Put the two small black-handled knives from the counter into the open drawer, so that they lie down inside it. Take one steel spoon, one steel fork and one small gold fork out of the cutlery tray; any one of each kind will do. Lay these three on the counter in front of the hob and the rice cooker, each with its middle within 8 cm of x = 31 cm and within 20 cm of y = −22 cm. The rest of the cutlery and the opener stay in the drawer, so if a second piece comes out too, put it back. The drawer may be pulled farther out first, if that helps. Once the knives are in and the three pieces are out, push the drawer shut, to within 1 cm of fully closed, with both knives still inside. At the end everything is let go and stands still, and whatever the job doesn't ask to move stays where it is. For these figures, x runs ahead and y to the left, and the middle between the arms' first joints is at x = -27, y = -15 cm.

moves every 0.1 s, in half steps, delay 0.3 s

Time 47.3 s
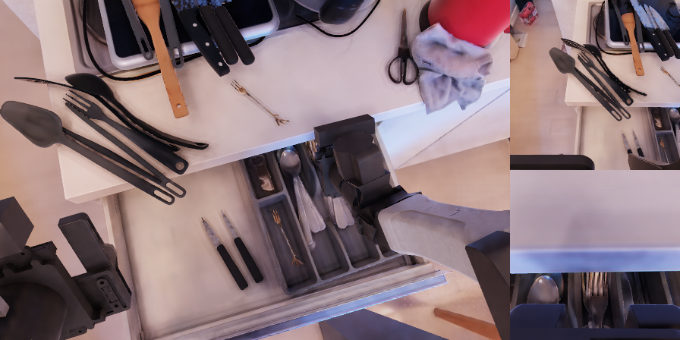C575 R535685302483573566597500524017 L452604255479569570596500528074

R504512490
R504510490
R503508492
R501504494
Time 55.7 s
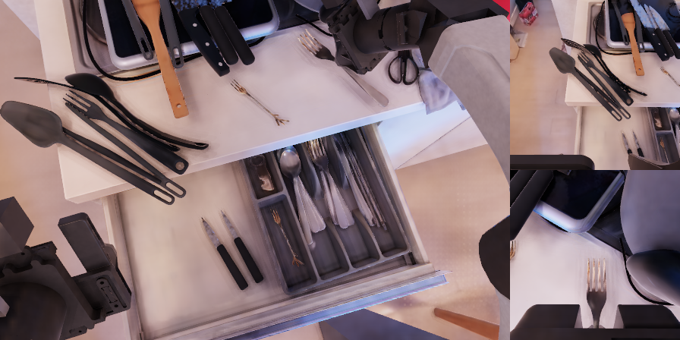C575 R535649341454577544568499573005 L452604255479569570596500528074

R496530501496500499514
R496530499496500499505
R496530499494500499514
R496530499
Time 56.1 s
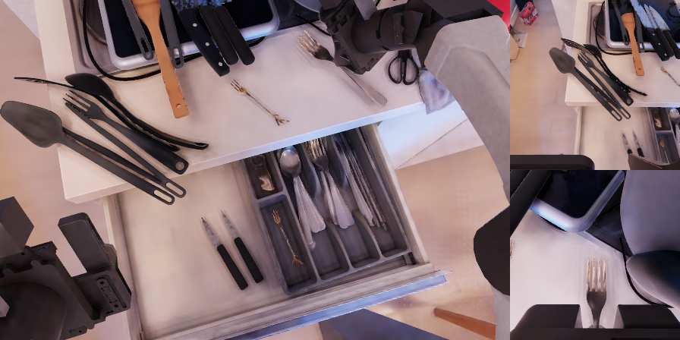C575 R535651342454577543568500573005 L452604255479569570596500528074

R496524497496500499508
R497512495
hold
hold
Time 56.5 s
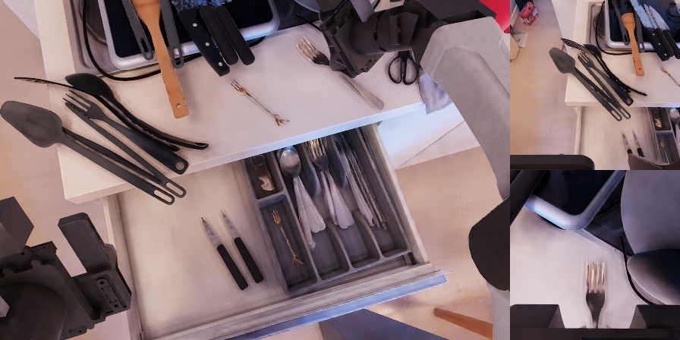C575 R535654342454578542568500573021 L452604255479569570596500528074

hold
R500486498
R500474498
R498456486500504500500
R492438476502508502500
R486442459506516503500
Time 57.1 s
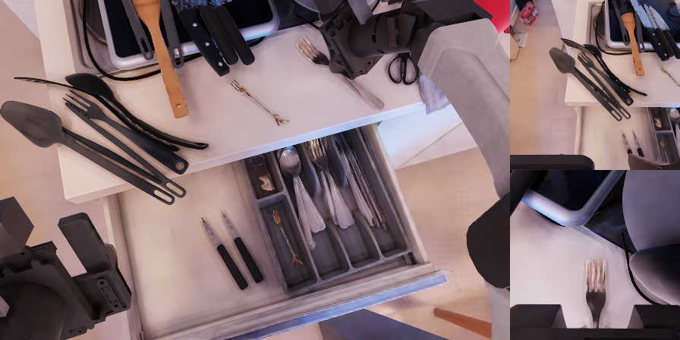C575 R535655342454579542568501573020 L452604255479569570596500528074

R478442446510522504500
R470446449515528505500
R465450464521530505500
R470454475523532506500
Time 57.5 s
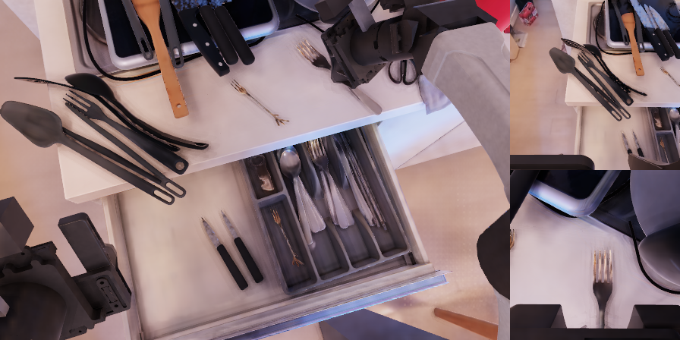C575 R536654337455580539570504572020 L452604255479569570596500528074

R474458475524534504500
R478458476524536504500
R476456472521536505500
R474456472521536505500
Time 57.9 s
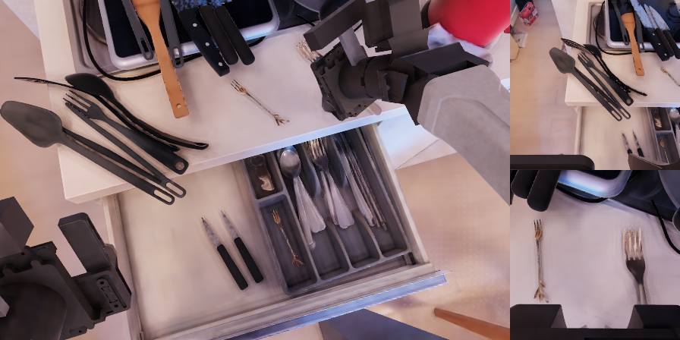C575 R531654322460581543578505563020 L452604255479569570596500528074

R475458470521536507500
R477460468521536507500
R477464464521536507500
R477466464519538507500
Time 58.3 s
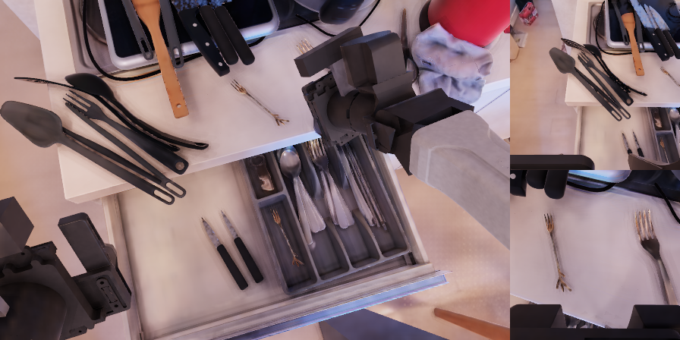C575 R527654312467580550585503552020 L452604255479569570596500528074

R477468464519538507500
R479478466519542507500
R481488469519544507500
R485506477517536507500
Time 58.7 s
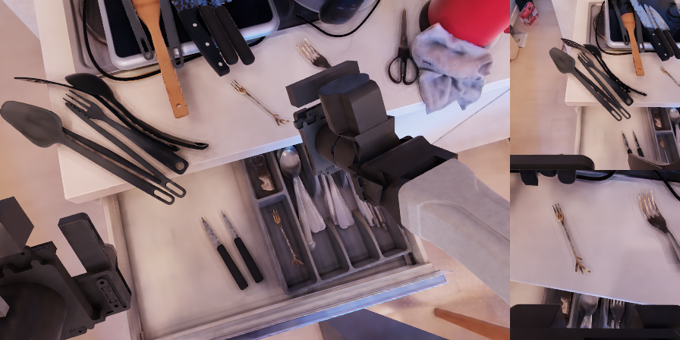C575 R523654301474578556591502540020 L452604255479569570596500528074

R490518488517526507500
R495528505515518507500
R495536517515514507500
R490546523513510506500
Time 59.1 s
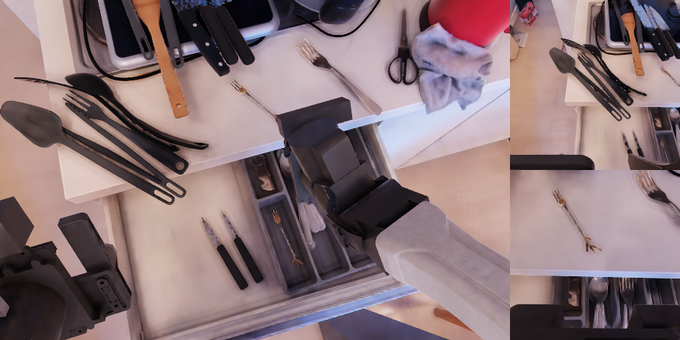C575 R520658292482577561596501527020 L452604255479569570596500528074

R493558521512506504500
R493558519510504504500
R490550523510504504500
R490528525512504504500
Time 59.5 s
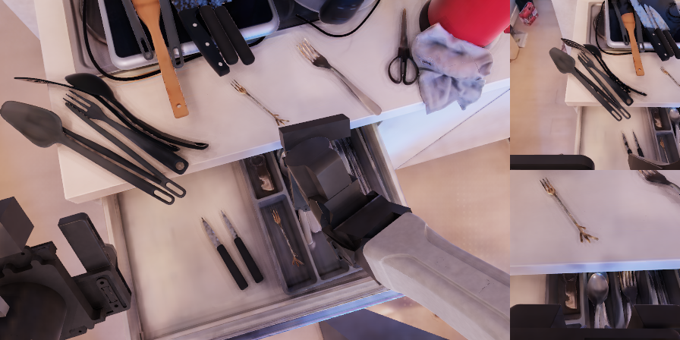C575 R520666292484575564597501522020 L452604255479569570596500528074

R490518525512504504500
R490514525512504504500
R493516521510504504500
R497518518508504501500
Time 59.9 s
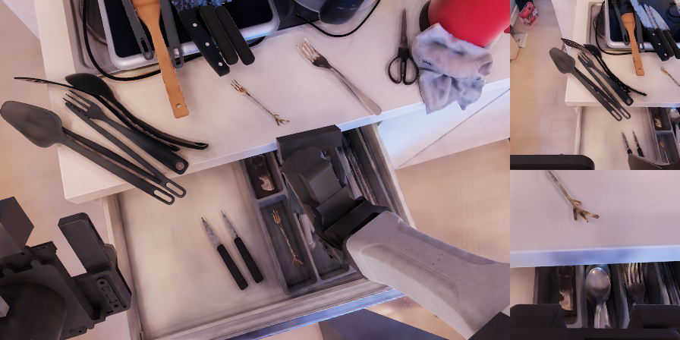C575 R519676293484575564597501522020 L452604255479569570596500528074

R497508518508504501500
R497506518508504501500
R497506520508504501500
R497510520506504501500
